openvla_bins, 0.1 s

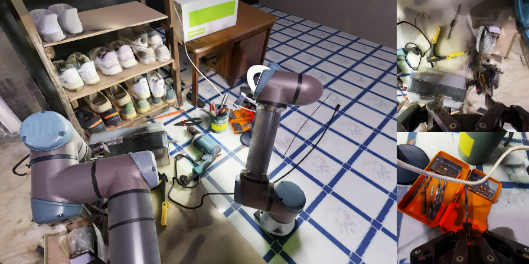R 343 -156 1410, -27 69 67, -63 -66 42, 5. L -349 99 660, -25 33 91, -85 38 -37, 87. Camera 961, 0 -69 -72

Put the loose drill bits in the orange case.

131 138 119 120 129 123 0 128 128 128 128 128 128 254
